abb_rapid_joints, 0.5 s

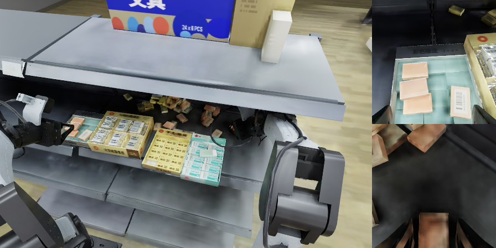R joints -1 105 79 -29 -28 -34, 463 -158 11, 52 47 -72, 67 -74 0, 41. L joints 53 62 54 -40 44 39, 260 385 96, 84 -3 -54, -4 -100 0, 70. Camera -76 -99 557, 68 16 -72, 23 -97 0
T_ROB_R: MoveAbsJ [-1.0,104.5,79.1,-29.2,-28.4,-33.7], vmax, fine, tool0;
T_ROB_R: g_MoveTo 40.8;
T_ROB_L: MoveAbsJ [53.3,62.3,53.7,-39.8,44.1,38.6], vmax, fine, tool0;
T_ROB_L: g_MoveTo 69.5;

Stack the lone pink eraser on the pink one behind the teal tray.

T_ROB_R: MoveAbsJ [-0.1,101.2,77.9,-28.3,-26.7,-29.9], vmax, fine, tool0;
T_ROB_R: g_MoveTo 9.4;
T_ROB_L: g_MoveTo 70.5;
